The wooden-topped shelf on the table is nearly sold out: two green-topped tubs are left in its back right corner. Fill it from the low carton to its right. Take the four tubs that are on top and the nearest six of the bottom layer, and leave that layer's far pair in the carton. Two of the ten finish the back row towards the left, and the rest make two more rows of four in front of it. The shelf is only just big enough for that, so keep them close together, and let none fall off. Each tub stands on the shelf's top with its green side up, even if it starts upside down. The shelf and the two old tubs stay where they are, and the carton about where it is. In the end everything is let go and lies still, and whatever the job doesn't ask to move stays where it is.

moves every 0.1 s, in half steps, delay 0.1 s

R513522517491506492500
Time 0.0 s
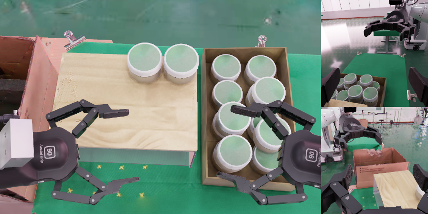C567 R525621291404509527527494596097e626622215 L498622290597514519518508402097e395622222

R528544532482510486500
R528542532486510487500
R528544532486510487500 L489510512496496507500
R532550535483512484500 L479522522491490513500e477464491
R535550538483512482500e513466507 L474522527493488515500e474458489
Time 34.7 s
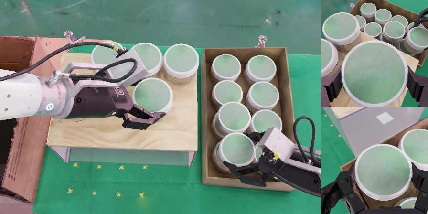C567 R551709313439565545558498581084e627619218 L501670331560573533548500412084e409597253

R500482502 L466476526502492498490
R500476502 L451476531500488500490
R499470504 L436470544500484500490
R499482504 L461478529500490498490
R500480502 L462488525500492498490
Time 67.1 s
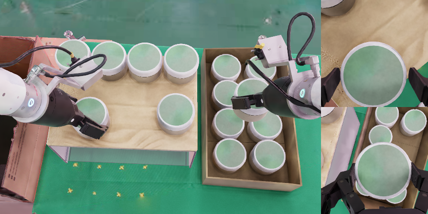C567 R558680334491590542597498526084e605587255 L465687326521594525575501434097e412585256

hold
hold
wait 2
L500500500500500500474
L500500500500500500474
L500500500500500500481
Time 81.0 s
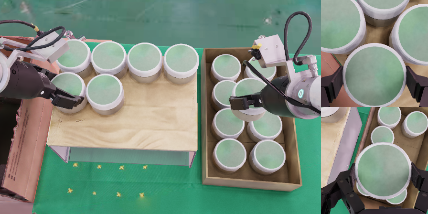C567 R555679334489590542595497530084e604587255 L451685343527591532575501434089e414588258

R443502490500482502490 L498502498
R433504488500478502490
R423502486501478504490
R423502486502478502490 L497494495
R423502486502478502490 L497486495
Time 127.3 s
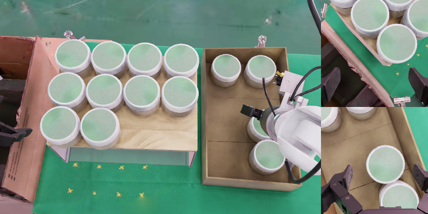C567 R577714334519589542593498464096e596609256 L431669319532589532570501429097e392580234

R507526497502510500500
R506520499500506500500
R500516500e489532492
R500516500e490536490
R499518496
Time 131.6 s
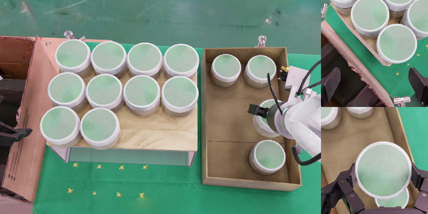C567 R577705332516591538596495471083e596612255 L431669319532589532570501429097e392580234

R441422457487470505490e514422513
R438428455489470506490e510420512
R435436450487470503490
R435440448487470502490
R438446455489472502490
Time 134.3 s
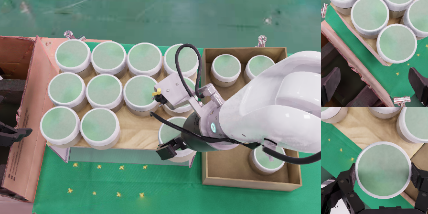C567 R513678309477594524576501565083e584580264 L431669319532589532570501429097e392580234

R437502508509478508490
R438504516511476508490
R448502516509482508490
R464510517507488506490
R473516521507492506490
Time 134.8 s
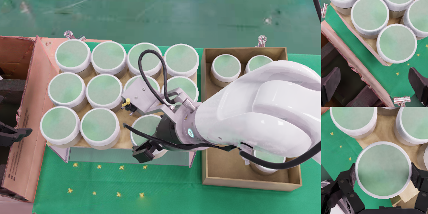C567 R499680312468591526562499579083e580585265 L431669319532589532570501429097e392580234

R480518518505492505490
R487514516504494503490
R491510513e498502500
R490508508
R491508506
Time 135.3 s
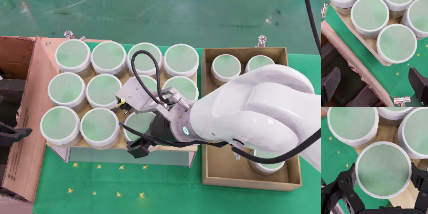C567 R496684316464589527558498581083e580589265 L431669319532589532570501429097e392580234

R491508506
R491512506
R493510507502498502490
R493504503
hold
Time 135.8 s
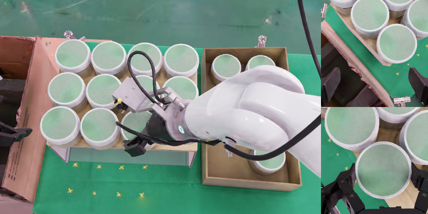C567 R494686317464589528557498582083e578590266 L431669319532589532570501429097e392580234

hold
hold
R500498502500502500514
R500498502500502500514
R500498500500500500512
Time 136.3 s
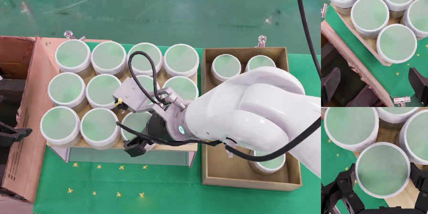C567 R494686318463589528558498582089e579590266 L431669319532589532570501429097e392580234

hold
R505480495
R511460494
R538462493
R563476490498502498500
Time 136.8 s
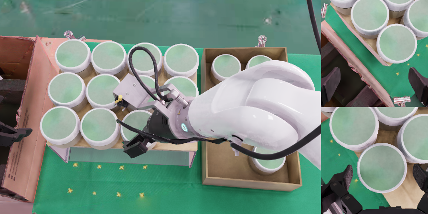C567 R495681317463589528557498582096e580587265 L431669319532589532570501429097e392580234

R558488493
R552502496498502498500
R560520494
R572530496496502497500
R547520497
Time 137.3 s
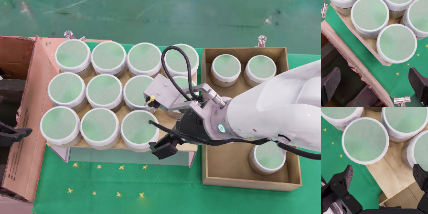C567 R510681316465589528558497582096e591586262 L431669319532589532570501429097e392580234

R546522495496504497500
R558530493
R573536494496502497500
R547524497
R544524497496504499500
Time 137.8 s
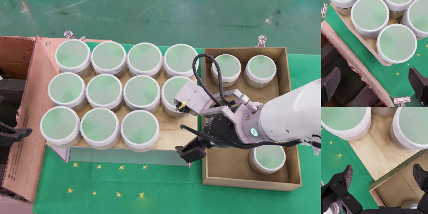C567 R524686315467591526558498581096e600590257 L431669319532589532570501429097e392580234

R556530495
R573536494496504497500
R546522495
R544522497
R558530495496502497500
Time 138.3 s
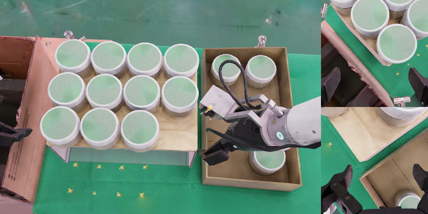C567 R536692315468591526559498581096e607593253 L431669319532589532570501429097e392580234

R573536494496506497500
R544522495
R546524495496502497500
R556528495
R571534494496504497500
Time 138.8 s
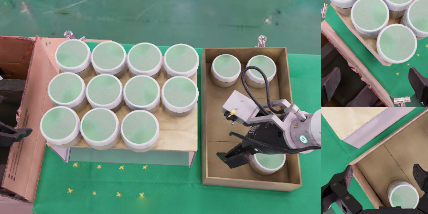C567 R549698314470592525559498580096e612595249 L431669319532589532570501429097e392580234

R546524493
R542522496
R556528495498502500500
R573534494496506497500
R542520496
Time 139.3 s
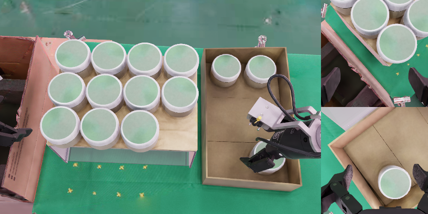C567 R564705313472593524561498580096e616599244 L431669319532589532570501429097e392580234

R537526497
R547534497498502500500e504526489
R558540493496506497500
R532524494
R521524496
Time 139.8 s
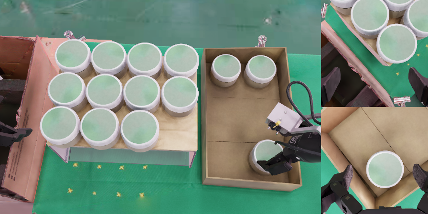C567 R575713313474594523562498578096e617603242 L431669319532589532570501429097e392580234

R518528500
R517530495
R513524498498502500500
R508518500
R502514498
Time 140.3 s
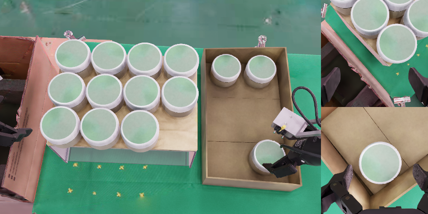C567 R580718313475594523563498578096e617605241 L431669319532589532570501429097e392580234

R500514498
R498516498
R498516498
R498516498
R498510500
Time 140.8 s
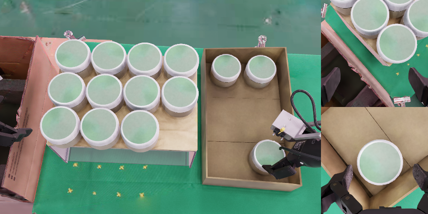C567 R581722312475594523563498578096e617607241 L431669319532589532570501429097e392580234

R498504500
hold
hold
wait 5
R496514499
R494524501
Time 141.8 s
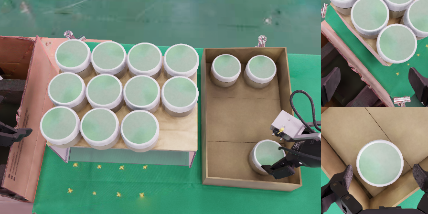C567 R580723313475594523563498578096e616608242 L431669319532589532570501429097e392580234

R494524501
R495518503
R497514504
R497512504
R497512504
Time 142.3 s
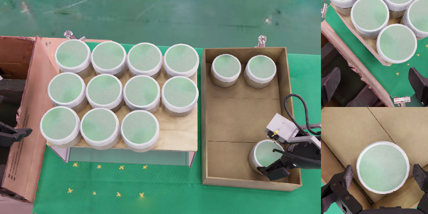C567 R579728313475594522563498578096e614611242 L431669319532589532570501429097e392580234

R495514503
R497512504
R500506502
hold
hold
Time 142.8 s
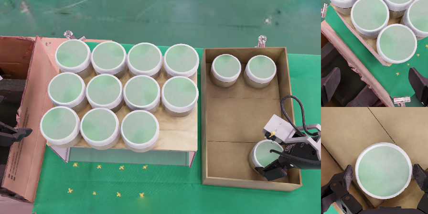C567 R578731313475594522563498578096e613612243 L431669319532589532570501429097e392580234

hold
R500500502500500500474
R500500502500500500474
R500500500500500500482
R500500500500500500489
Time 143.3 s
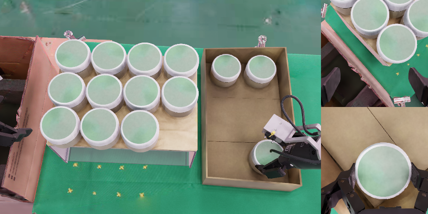C567 R578731313475594522563498578083e613612243 L431669319532589532570501429097e392580234

R500500500500500500489
R500500500500500500489
R498472500
R494444501
R479418504
R463408501
R445406497500500498490
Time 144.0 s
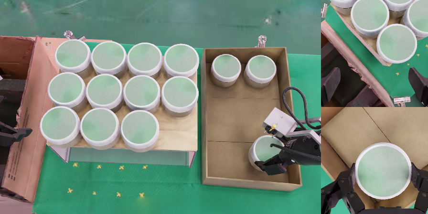C567 R574719313474594522564499577083e615606243 L431669319532589532570501429097e392580234

R439406498499504496490
R435408497
R431408498501500496490
R431410496501502496490
R431412496498502498490
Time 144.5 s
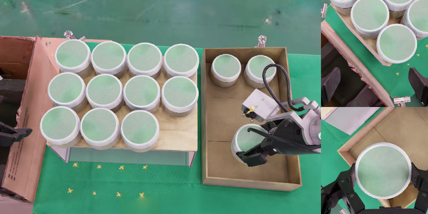C567 R557695312477595522567499574083e612593249 L431669319532589532570501429097e392580234

R437420497
R441426498500502498490
R467456500
R487484502
hold
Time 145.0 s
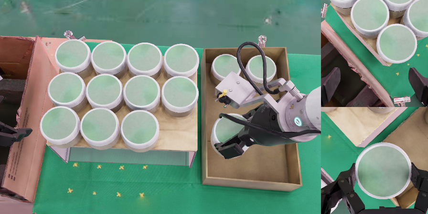C567 R544679311479595522568498573083e603583255 L431669319532589532570501429097e392580234

hold
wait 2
R473500503
R442502505502500500490
R438500506
R440504506502498502490
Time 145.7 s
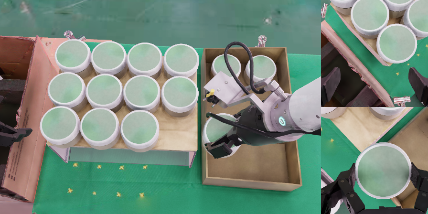C567 R538679312479595523569498573083e599582258 L431669319532589532570501429097e392580234

R437510508
R433510507502498502490e462494517
R458506504e480490508
R470508508
R469510512502502502490
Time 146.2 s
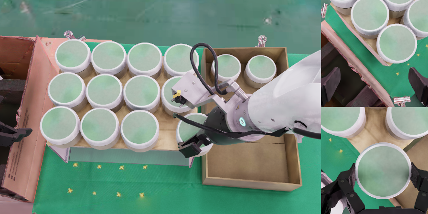C567 R525681313477595523568498574083e591582262 L431669319532589532570501429097e392580234

R468512508
R476512505
R481508504
R487508505
R491512506
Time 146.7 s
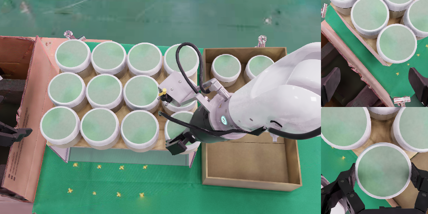C567 R518683315477594524568498573083e586583264 L431669319532589532570501429097e392580234

R493514507
R491512506
R491510506
R493506503
R498504502
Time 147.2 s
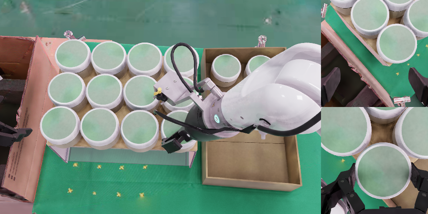C567 R517686317477594524568498573083e584585264 L431669319532589532570501429097e392580234

hold
hold
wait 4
R498500500502500500515
R500498500502500500515
R502498498500500500512
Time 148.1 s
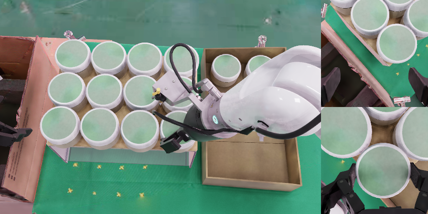C567 R516686317476594525568498573089e584585264 L431669319532589532570501429097e392580234

hold
R505482495
R507464493
R520442494
R531434490
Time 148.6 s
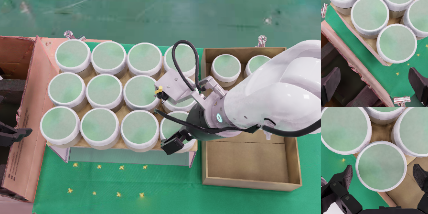C567 R518681316477594524568498573096e585582264 L431669319532589532570501429097e392580234

R551432492
R561434492
R562444494
R556454497e536460475
R533476499e520472484
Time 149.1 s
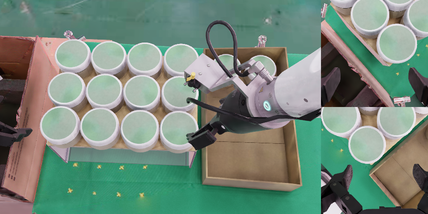C567 R531666314477594524568498573096e594573259 L431669319532589532570501429097e392580234

R510492502
hold
hold
hold
hold
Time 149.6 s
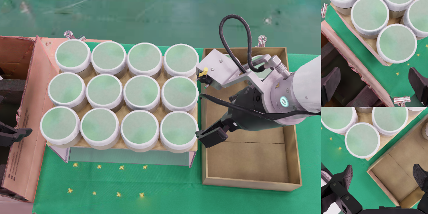C567 R533664314476594525568498573096e596570257 L431669319532589532570501429097e392580234

hold
hold
hold
hold
hold
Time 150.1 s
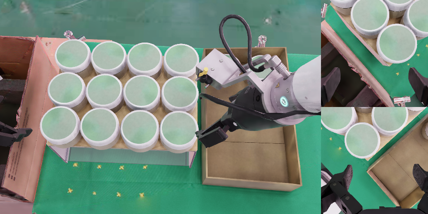C567 R533664314477594525569498573096e596570257 L431669319532589532570501429097e392580234

hold
hold
hold
hold
hold
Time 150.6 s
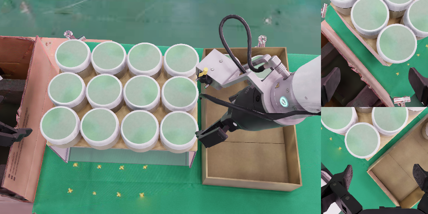C567 R533664314477594525568498573096e596570257 L431669319532589532570501429097e392580234

done
